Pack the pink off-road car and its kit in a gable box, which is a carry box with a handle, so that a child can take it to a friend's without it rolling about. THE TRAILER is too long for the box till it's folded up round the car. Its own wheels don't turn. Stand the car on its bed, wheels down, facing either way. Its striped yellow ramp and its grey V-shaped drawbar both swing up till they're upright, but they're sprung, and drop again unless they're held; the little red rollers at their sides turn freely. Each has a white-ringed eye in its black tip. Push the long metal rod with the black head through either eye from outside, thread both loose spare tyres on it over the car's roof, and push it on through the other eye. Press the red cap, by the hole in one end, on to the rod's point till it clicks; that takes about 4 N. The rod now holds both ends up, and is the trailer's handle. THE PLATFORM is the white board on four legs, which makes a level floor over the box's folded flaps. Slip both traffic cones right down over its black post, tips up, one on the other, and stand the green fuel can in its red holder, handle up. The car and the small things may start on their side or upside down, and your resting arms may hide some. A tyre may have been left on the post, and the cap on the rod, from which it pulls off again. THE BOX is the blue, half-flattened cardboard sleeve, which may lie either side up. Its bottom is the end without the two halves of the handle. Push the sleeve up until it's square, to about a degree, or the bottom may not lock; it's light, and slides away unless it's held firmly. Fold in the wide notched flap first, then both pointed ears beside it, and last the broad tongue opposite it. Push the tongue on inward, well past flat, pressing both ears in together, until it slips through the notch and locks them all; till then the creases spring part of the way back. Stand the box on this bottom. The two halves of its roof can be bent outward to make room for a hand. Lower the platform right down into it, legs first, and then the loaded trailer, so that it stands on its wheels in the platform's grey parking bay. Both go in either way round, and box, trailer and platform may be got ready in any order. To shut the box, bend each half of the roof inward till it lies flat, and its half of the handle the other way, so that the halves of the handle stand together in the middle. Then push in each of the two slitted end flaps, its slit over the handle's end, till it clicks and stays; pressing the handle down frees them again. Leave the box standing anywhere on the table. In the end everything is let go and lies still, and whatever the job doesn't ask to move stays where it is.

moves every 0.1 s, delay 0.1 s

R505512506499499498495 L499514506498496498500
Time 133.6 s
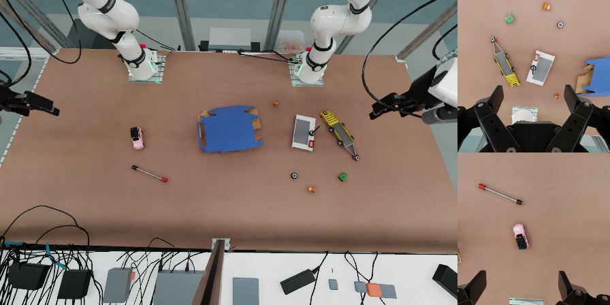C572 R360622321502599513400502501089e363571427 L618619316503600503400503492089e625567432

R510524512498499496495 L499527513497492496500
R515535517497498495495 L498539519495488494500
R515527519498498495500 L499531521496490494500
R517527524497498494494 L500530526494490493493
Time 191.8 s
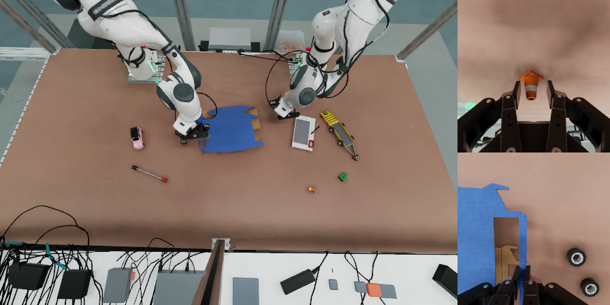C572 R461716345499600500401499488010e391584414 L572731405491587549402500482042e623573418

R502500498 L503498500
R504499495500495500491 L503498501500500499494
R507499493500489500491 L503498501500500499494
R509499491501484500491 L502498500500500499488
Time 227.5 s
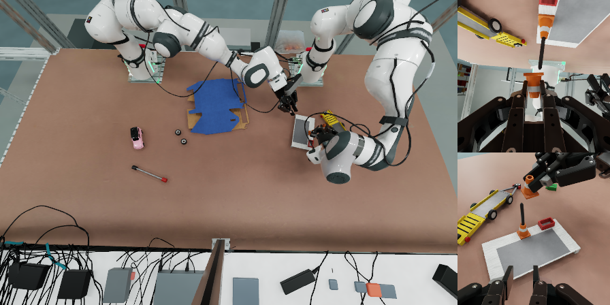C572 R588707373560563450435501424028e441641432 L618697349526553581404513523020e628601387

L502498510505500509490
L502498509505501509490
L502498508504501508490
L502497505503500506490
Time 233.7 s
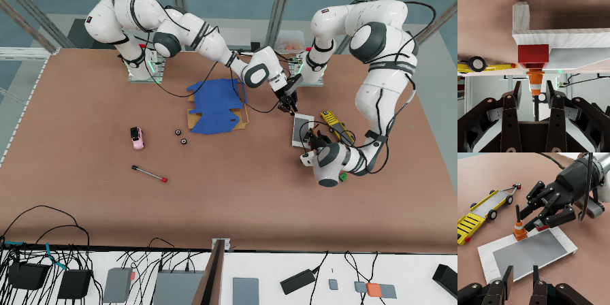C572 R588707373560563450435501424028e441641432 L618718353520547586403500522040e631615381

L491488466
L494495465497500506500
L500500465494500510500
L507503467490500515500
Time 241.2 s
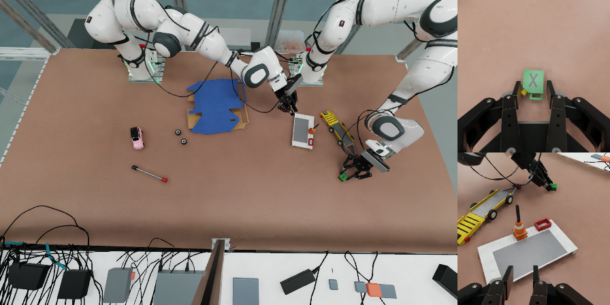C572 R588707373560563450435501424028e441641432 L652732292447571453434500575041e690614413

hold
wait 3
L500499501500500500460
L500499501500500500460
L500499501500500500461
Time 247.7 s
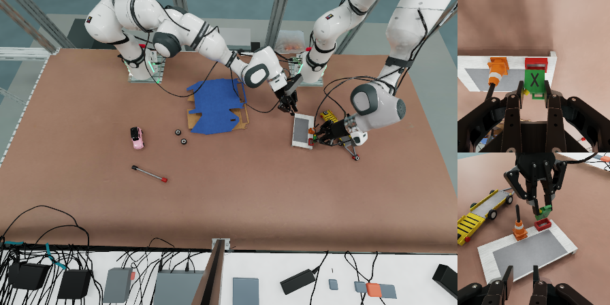C572 R588707373560563450435501424028e441641432 L614716341463592509481501402032e637572421

L498502496
L499500497
L500498497
L499497497
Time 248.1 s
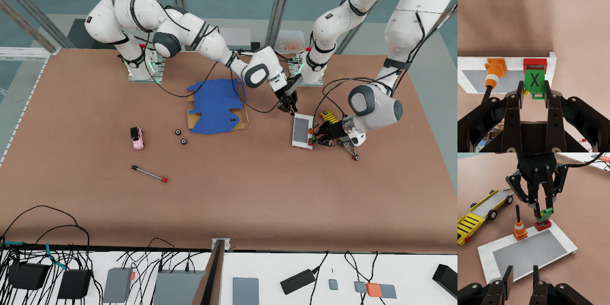C572 R588707373560563450435501424028e441641432 L613717341463592508480501402032e637572420

L499497497
L499498498
L499499499
hold
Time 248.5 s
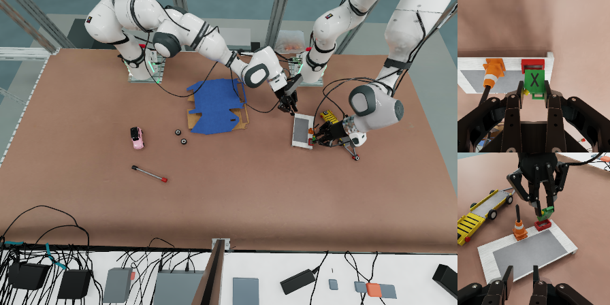C572 R588707373560563450435501424028e441641432 L613717340463593508481501402032e637572420

hold
hold
hold
hold
hold
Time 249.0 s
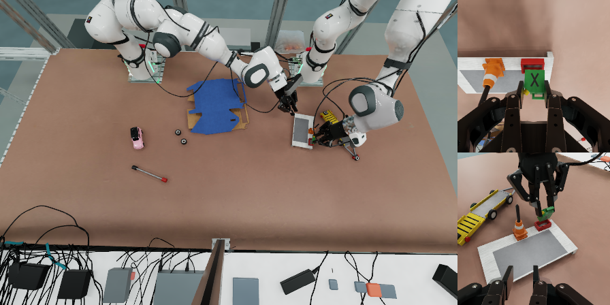C572 R588707373560563450435501424028e441641432 L613717340462592508480500402032e637572420

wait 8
L500501501
L500503502499500498490
L500505502499499498490
L500507503498499497490
L500507503498499497490
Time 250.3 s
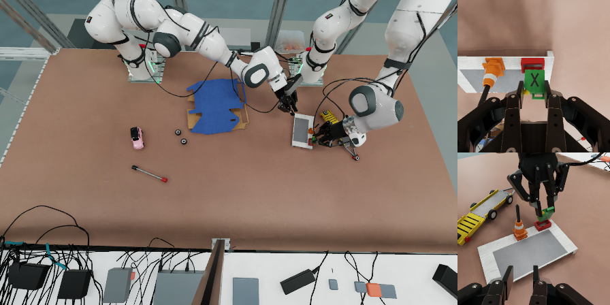C572 R588707373560563450435501424028e441641432 L613717340462592508480500402032e637573420

L500506503498499497490
L499504504498499497490
L499503503498499497490
L498503504499499497490
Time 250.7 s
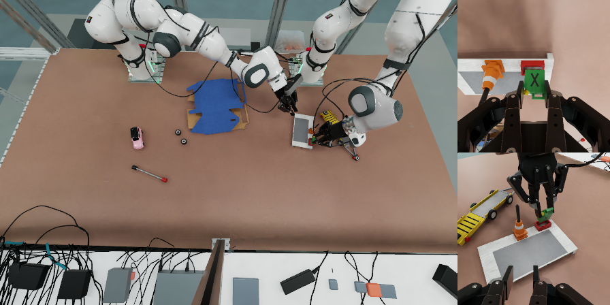C572 R588707373560563450435501424028e441641432 L613718340463592507481500402032e637573419

L498503504
L498502504
L498500503
L499498502
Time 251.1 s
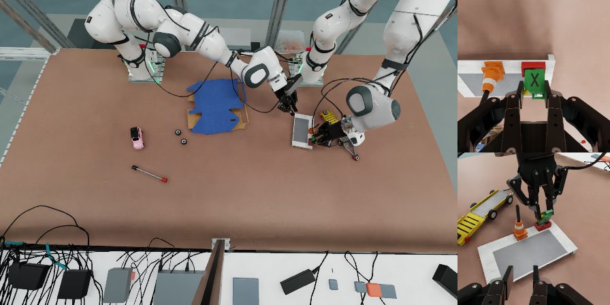C572 R588707373560563450435501424028e441641432 L613719340464593506481499402032e637573419

L500497501
L501496501
L501496501
L501497501
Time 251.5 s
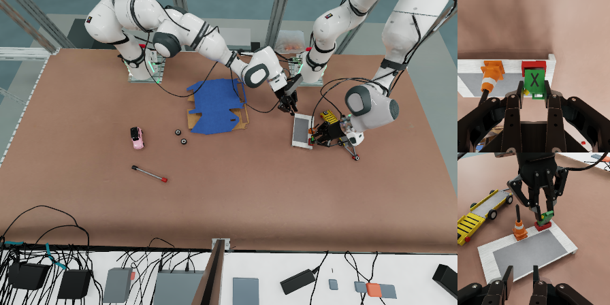C572 R588707373560563450435501424028e441641432 L613719340464593506481499402032e636573419

L501498501
L501499502
hold
hold
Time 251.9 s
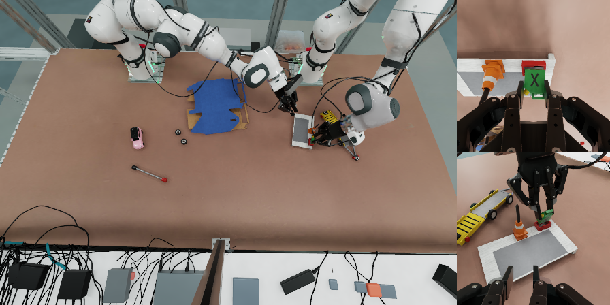C572 R588707373560563450435501424028e441641432 L613718340465593506482499402032e636572420

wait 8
L500503499
L500506499
L498508499
L495509500
L496509499500501503490
L497509498500501505490
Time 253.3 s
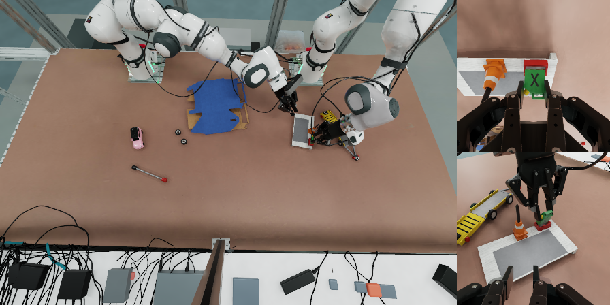C572 R588707373560563450435501424028e441641432 L612718341465593506482500402032e636572420

L499509496501500508490
L500508496501500511490
L500508495501500513490
L500509492501501514490
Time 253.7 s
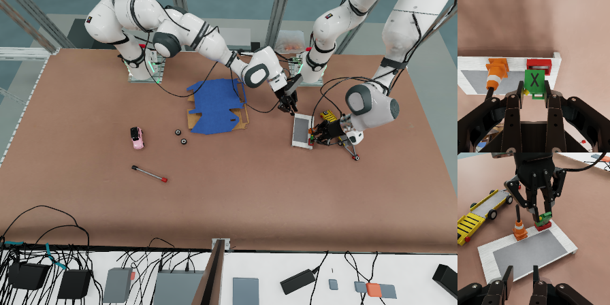C572 R588707373560563450435501424028e441641432 L612719343462592508482501402032e637572420

L499509491501501514490
L498509490500501514490
L498509490500500515490
L498510490500500515490
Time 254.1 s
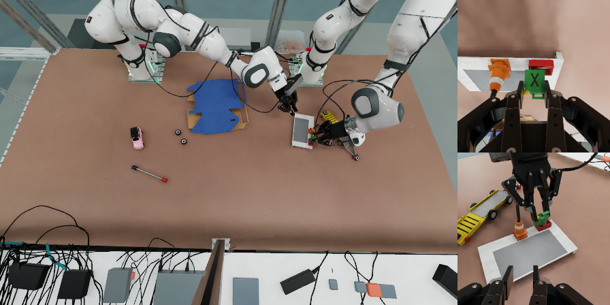C572 R588707373560563450435501424028e441641432 L613719343454588510481502402032e640574418

L498510490500500515490
L498510490500500515490
L498511490500500515490
L498511490500500515490
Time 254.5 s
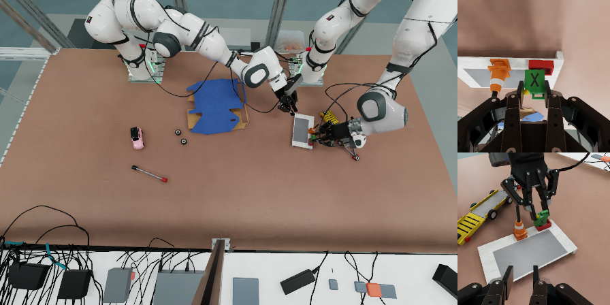C572 R588707373560563450435501424028e441641432 L614719343446583512481502402032e644576416

L498511490500500514490
L498512490499499514490
L497511490499499512490
L497511490498499510490
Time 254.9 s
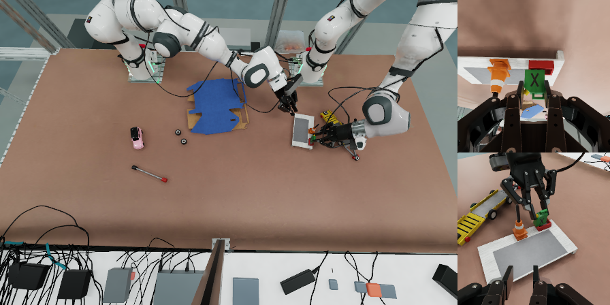C572 R588707373560563450435501424028e441641432 L614719343439578514481503402032e648578414

L496511490498499507490
L496511490497499506490
L496511490497499505490
L496511491497499505490
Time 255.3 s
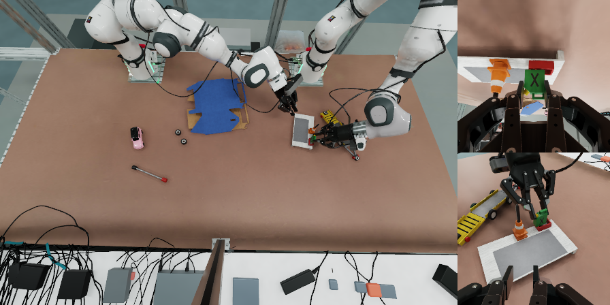C572 R588707373560563450435501424028e441641432 L614719342436576515481503402032e649579413

L497511491497500505490
L498511492497500504490
L498511492498500504490
L498511492498499504490
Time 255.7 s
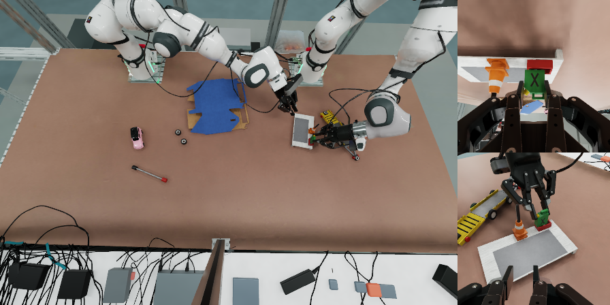C572 R588707373560563450435501424028e441641432 L614719342436575514481502402032e650580413

L498511492498499503490
L499511492498499503490
L499511492498499503490
L499511492498499503490
L499511492498499503490
L499511492498499503490
L499511492498499503490
L499511493498499503490
L499511493498499503490
L499511492498499503490
L499511492498499503490
L499507492498499503490
L499502493498499503490
L499499493498499502490
L498497493497500501490
L498496493497500499490
L498496493497500496490
L498496493497500494490
L499496495497500492490
L500496497497500490490
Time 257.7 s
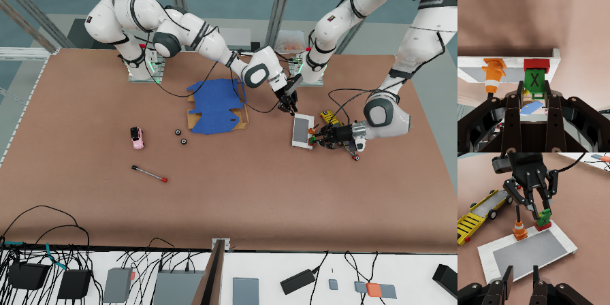C572 R588707373560563450435501424028e441641432 L613719341436576514481501402032e649580412

L501496501498500489490
L503497504499500490490
L505498505499500492490
L507499506500500494490
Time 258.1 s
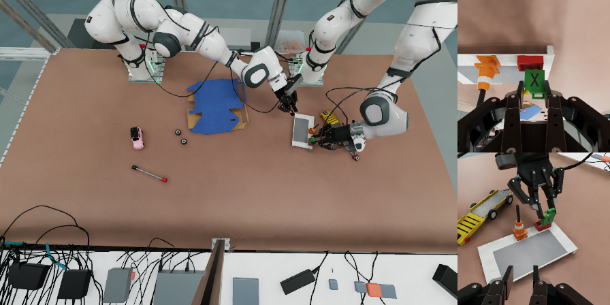C572 R588707373560563450435501424028e441641432 L611718339441580512481500402032e646578413

L508500505500500495490
L507500505500500496490
L506499504500500497490
L504499503
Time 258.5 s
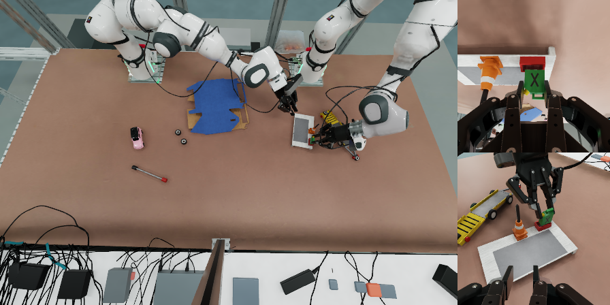C572 R588707373560563450435501424028e441641432 L612718340443582512481500402032e645577414

L503499502
hold
hold
hold
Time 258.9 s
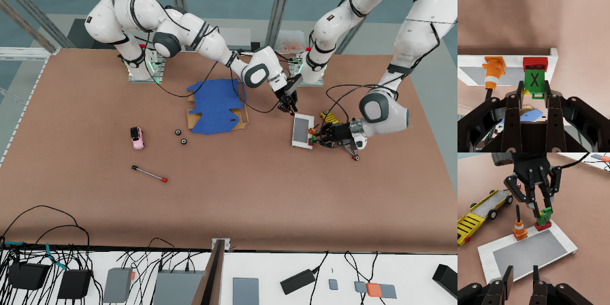C572 R588707373560563450435501424028e441641432 L613717341445582512481501402032e644576415

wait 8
L499501499
L499502498
L498503498
L498503498
L498504498
L498505498
L498506498
L498507497
L498507497
L499507497
L499507497
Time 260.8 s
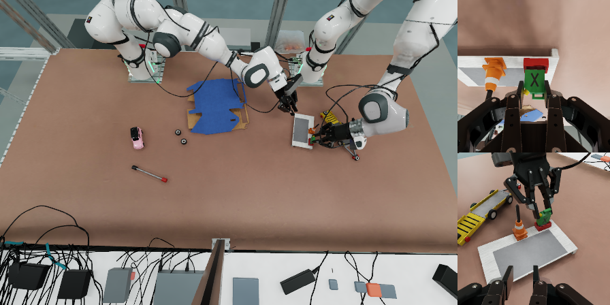C572 R588707373560563450435501424028e441641432 L613718341445582512481501402032e644576415

L499507497
L499506497
L499505497
L499505497
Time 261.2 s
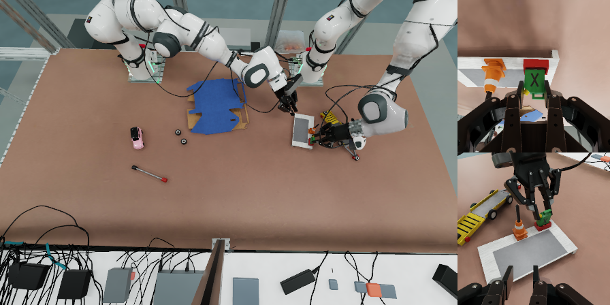C572 R588707373560563450435501424028e441641432 L613719341445582512481501402032e645577415

L499505497
L499504497
L499503497
L500501497
L500499497
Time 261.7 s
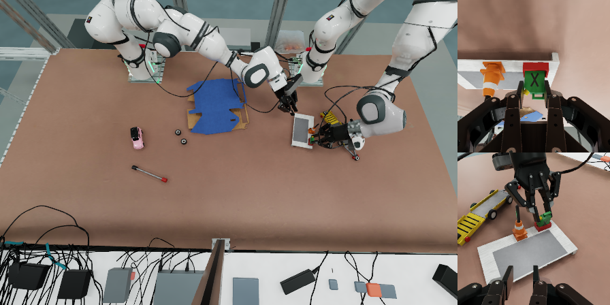C572 R588707373560563450435501424028e441641432 L613720341445582512481501402032e645577414

L500498497
L500498498
hold
hold
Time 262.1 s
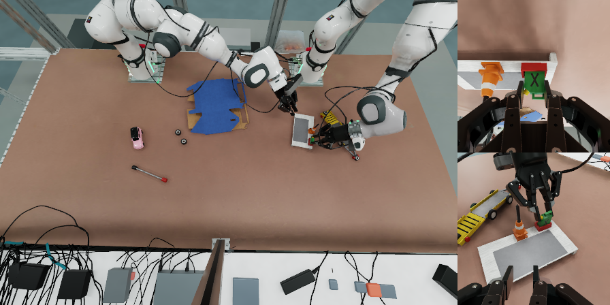C572 R588707373560563450435501424028e441641432 L613720340445583511481501402032e645578413

hold
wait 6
R485502496505502501505 L500501500
R471504493510504503505 L500502500
R458504490515505504505 L500503500
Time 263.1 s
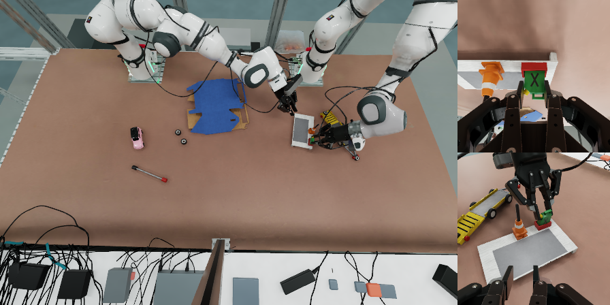C572 R587708372559564450435501424031e440639431 L613720340445582512481501402032e645578413

R464501493513504502500 L500503500
R461500497514503502500 L500503500
R459502501516504503500 L500504500
R454505502518504504500 L500504499
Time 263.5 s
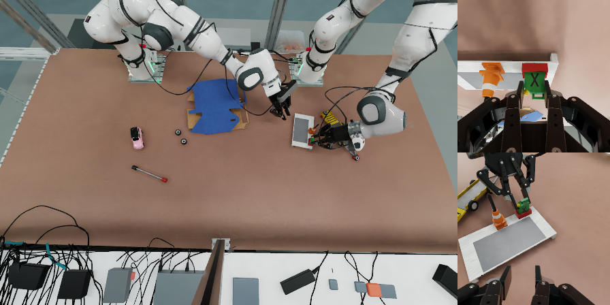C572 R576709367553571454430507429033e436627427 L613721340444582512481501402032e645578413

R465503504514502503500 L500504499
R463502502514503504509 L500503499
R461502502515504504509 L500502499
R457503500516505505509 L500502499
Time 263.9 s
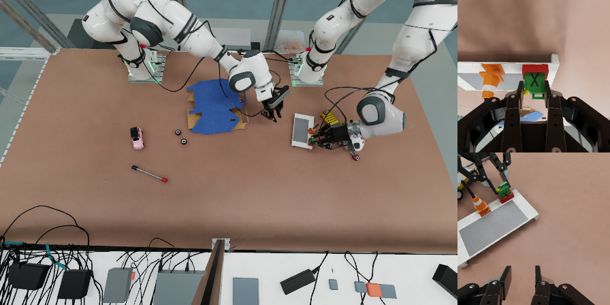C572 R564711365548579462426514434037e431618422 L613721341444582512480501402032e646578413

R467500501512503504500 L500502499
R465499499512504504504 L500502499
R462499499513505505500 L500502499
R457500498515506506500
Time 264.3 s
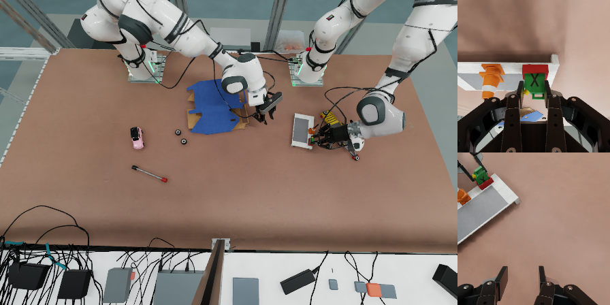C572 R553712363542586470422518440044e425612417 L613721341444582512480501402032e646578413

R468497498512504504500
R466496497512505504505 L500500499500500499520
R464497497512506505505 L500500500500500499520
R459499496514507506505 L500500500500500499520
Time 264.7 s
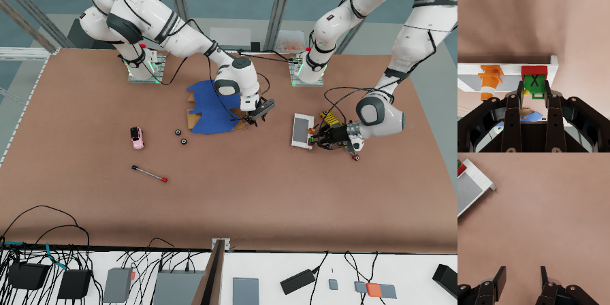C572 R541714361535591479417519448049e419607413 L613722340444582512480501402036e646578412

R470496497511505504500 L501499500500500500512
R469495495511505505505 L505491500
R466496495511506505505 L508482499
R461496494513507506505 L511474499
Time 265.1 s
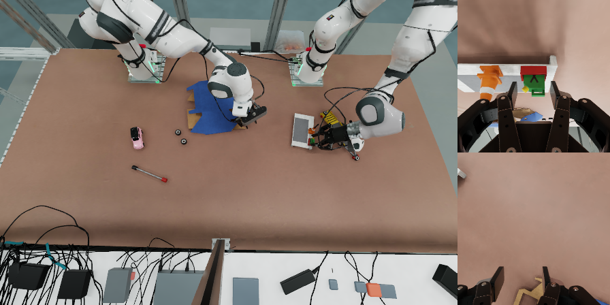C572 R529715359527596487412519456054e413604410 L613722340445583511480500402052e645578413

R472495495510505504500 L509474501
R470494494510506504505 L510469503
R468495494511507505505 L510467505
R462496493512508507505 L511463506
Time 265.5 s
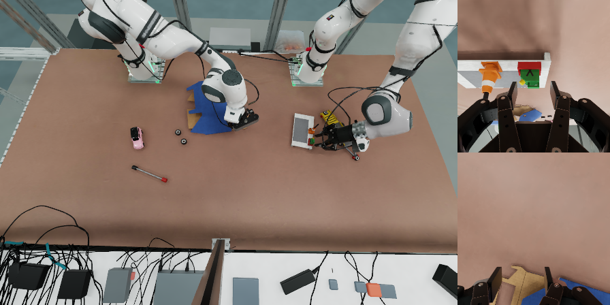C572 R518716357519598496408516464059e409602408 L615717338444582511480499402052e645577414

R473494493509506505500 L510470506
R472494492509506505500 L509463506
R470494492510507505505 L507456507
R465495490511508507500 L507448506502498499500
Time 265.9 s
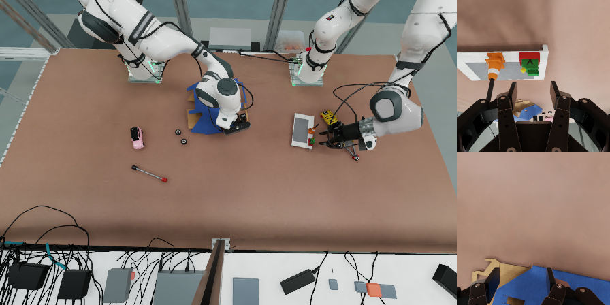C572 R506718355510599504405511472061e406601406 L617709337444582511479499402052e643574419

R475494489508506504500 L506456506502498499500
R475494487508506505505 L498460513501500498500
R472494486508507506500 L489464519501501498500
R467495485510509508500 L482465524501502498500
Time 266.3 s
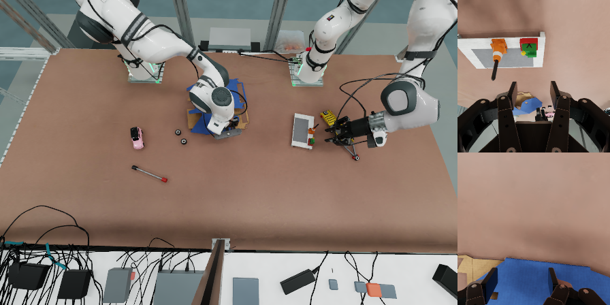C572 R494718354502599513402505479068e403601404 L618697337445583511478498403052e639570425

R477495484507507505500 L484474523
R491496486504505502500 L476484528500502497500
R503497489502503499500 L468494533499503497500
R509497492 L460500538498505497500
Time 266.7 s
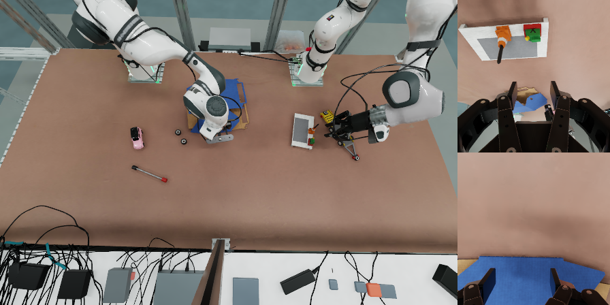C572 R485718352496598520401499485070e401601403 L614691341447584513473498404052e634568430

R510497492 L466500531498503497500
R510497492 L466500530496503498500
R510497492 L466500531495504498500
R509498492 L462501533495505498500
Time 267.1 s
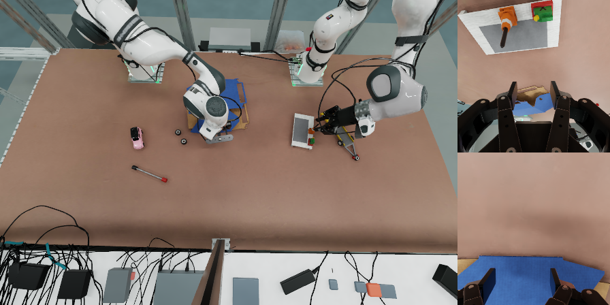C572 R485717352496598520401499485070e401601403 L604692349451586517466498406052e628566435

R509500494 L470501528495503499500
R507501497 L469501529495503498500
R504501499 L469501530495504498500
L465502533494505498500
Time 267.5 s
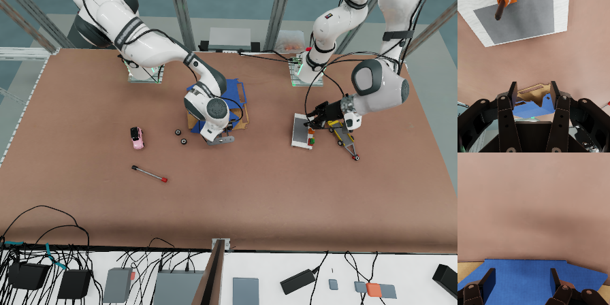C572 R487717350497598520401500486070e402602402 L595694355454587518460497408052e624565440

L472501527495504499500
R498499500 L472502528495504499505
R498499500 L471503529495505498505
R498499500 L467504532495506498505
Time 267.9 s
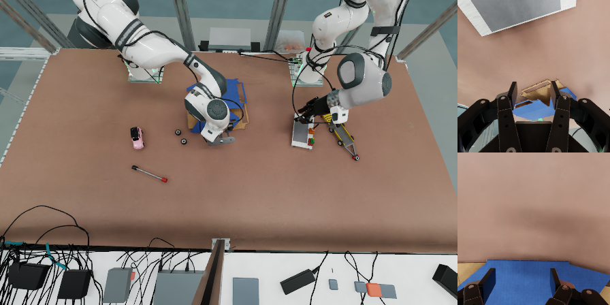C572 R488717350498598521401501486070e402603402 L584695362457588519452495412055e619564446

R498499501 L474503527495504499500
R498499501 L473503528495504499500
R498499501 L473503529495504498500
R498499500 L469504532495505498500
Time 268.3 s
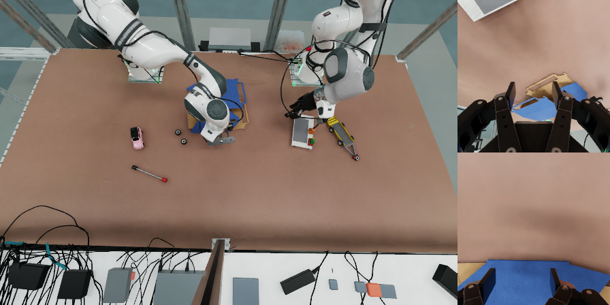C572 R488717350498598521401501486070e402603401 L575696368460589520446494416057e616564450

R498499500 L476503526496503499500
R498499500 L475504527496503498500
R498499500 L475504527496504498500
R498499500 L470505530496504498500
